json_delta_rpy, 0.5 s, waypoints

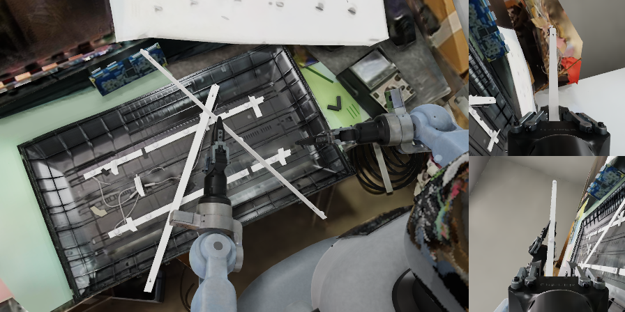R 363 -99 191, 33 94 3, 32 -8 -94, 45. L 483 49 218, 86 -50 -1, -13 -25 96, 18. Camera 68 232 1350, 28 -15 -95, -47 -88 0

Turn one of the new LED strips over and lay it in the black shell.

{"right": {"position": {"x": 3.7, "y": 32.0, "z": 5.5}, "rotation": {"roll": 5.7, "pitch": 2.9, "yaw": 2.1}, "grip": 0.42}, "left": {"position": {"x": -6.5, "y": -16.2, "z": 9.3}, "rotation": {"roll": -5.4, "pitch": -3.9, "yaw": -1.8}, "grip": 0.00}}
